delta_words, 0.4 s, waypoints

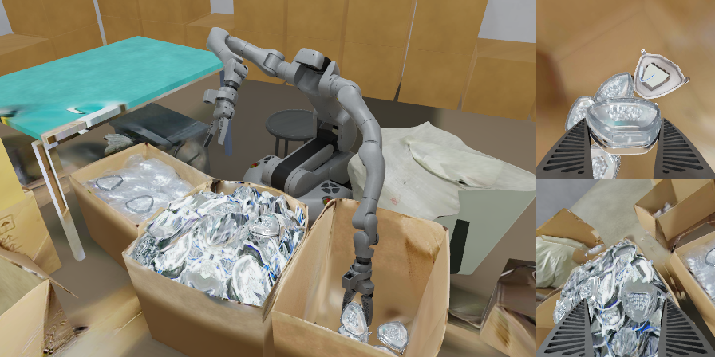R -222 805 1428, -26 67 -69, -55 49 68, 119. L 357 1383 1035, -6 93 -36, -62 25 74, 114. Camera 1552, 0 56 83, 100 0 0

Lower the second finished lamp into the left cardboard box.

R right 0 open 1 L up 3 near 2 tipaway 0 close 37
